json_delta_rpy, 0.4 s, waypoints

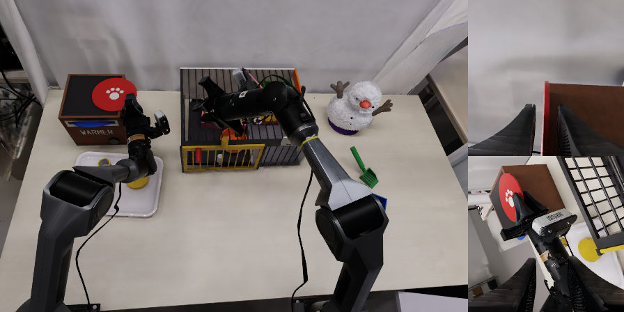R 450 3 277, 31 69 -65, -34 -56 -76, 25. L 577 207 152, 97 24 1, 1 -1 -100, 17. Camera 3 3 867, 48 -11 -87, -3 -99 10

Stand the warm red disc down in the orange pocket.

{"right": {"rotation": {"roll": -0.1, "pitch": 0.1, "yaw": 0.0}}, "left": {"position": {"x": 13.0, "y": 1.0, "z": 1.4}, "rotation": {"roll": 0.9, "pitch": 0.4, "yaw": -0.6}, "grip": 0.18}}
